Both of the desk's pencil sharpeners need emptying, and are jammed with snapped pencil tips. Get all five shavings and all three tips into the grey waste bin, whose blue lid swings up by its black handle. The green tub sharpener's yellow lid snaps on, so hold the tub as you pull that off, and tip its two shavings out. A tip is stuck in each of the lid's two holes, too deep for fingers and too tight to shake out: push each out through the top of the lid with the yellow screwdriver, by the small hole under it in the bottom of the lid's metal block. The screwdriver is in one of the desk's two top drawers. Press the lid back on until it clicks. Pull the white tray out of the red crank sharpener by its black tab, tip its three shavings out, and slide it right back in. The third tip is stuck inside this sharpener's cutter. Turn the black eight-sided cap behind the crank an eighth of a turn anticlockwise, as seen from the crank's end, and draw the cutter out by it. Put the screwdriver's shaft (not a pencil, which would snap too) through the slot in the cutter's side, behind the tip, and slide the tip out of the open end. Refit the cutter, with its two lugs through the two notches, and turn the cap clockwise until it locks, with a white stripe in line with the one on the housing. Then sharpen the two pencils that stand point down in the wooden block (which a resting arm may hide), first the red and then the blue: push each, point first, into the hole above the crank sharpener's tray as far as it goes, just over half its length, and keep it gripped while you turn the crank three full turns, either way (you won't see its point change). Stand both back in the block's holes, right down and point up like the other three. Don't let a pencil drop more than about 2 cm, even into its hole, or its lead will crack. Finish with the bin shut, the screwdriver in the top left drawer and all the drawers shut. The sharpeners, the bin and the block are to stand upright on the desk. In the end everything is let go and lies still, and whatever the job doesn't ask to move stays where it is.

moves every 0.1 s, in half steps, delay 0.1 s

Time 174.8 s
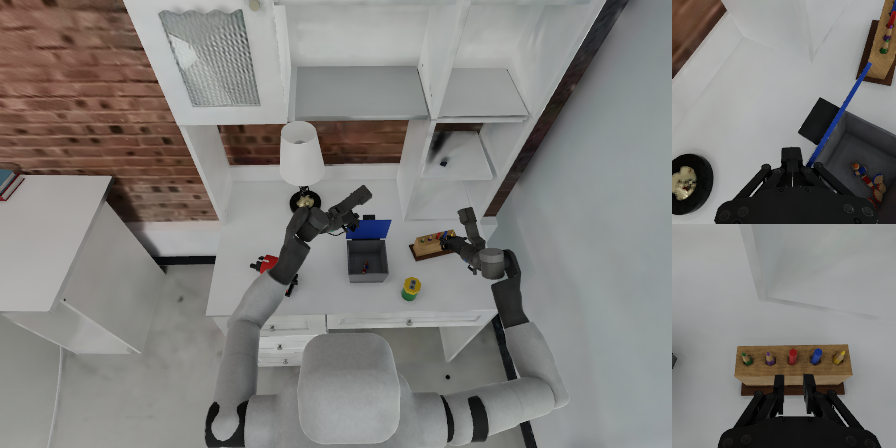C556 R595769420480565573597501526018e626738294 L519746423550565558557525422000e443744333

L500520452
L501526440
L509524441e550566450
L507534444e526554451
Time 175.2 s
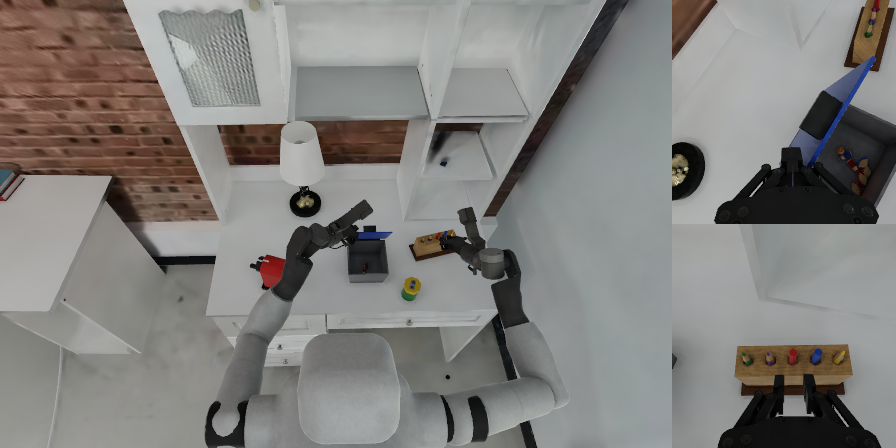C556 R595769420480565573597501526018e626738294 L519749414549565559557527423000e447755326

L501540446
L504534458
L502538462
L500548458
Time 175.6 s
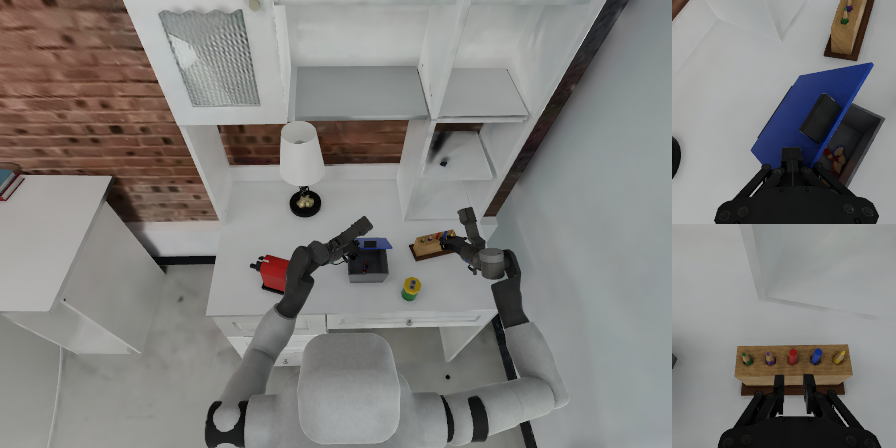C556 R595769420480565573597501526018e626738294 L519755404550564558557526422000e451764317

L500544464
L499548470
L497558470e488532451
L499552474e486522461
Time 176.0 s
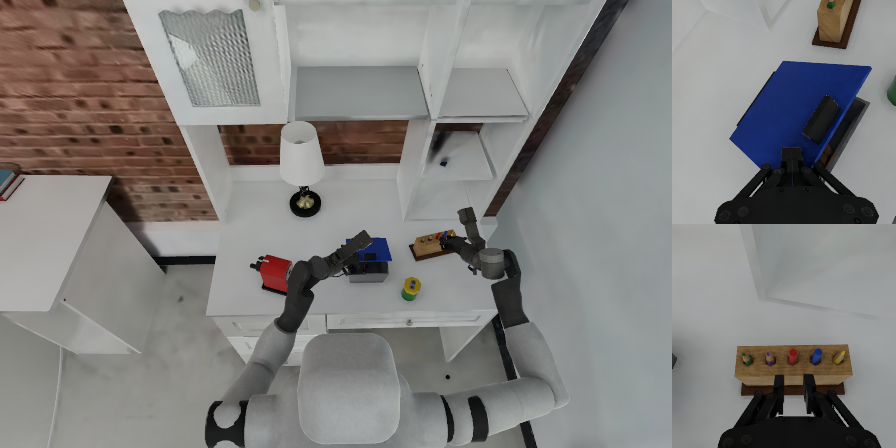C556 R595769420480565573597501526018e626738294 L520764398550564558558526422000e450770309

L499540484
L500534490
L500538490
L500534490
